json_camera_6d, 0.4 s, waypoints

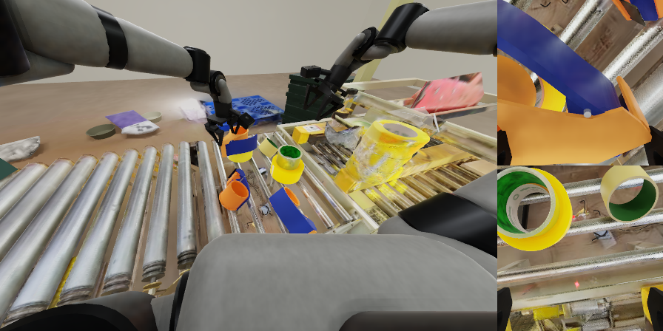R 219 -186 480, -39 70 60, -14 -69 71, 89. L -81 -104 521, 0 73 68, -55 57 -61, 81. Base. Camera 417, 2 -72 -69
{"right": {"position": [0.219, -0.186, 0.480], "rotation": [-0.910, -0.191, -0.368, -0.145, -0.686, 0.713], "gripper": 0.089}, "left": {"position": [-0.081, -0.104, 0.521], "rotation": [0.834, 0.378, -0.403, -0.552, 0.570, -0.608], "gripper": 0.081}, "base": [0.000, 0.000, 0.000]}

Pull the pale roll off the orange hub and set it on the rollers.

{"right": {"position": [0.219, -0.186, 0.480], "rotation": [-0.910, -0.191, -0.368, -0.145, -0.685, 0.714], "gripper": 0.090}, "left": {"position": [-0.083, -0.099, 0.525], "rotation": [0.833, 0.379, -0.403, -0.553, 0.570, -0.608], "gripper": 0.043}, "base": [0.000, 0.000, 0.000]}
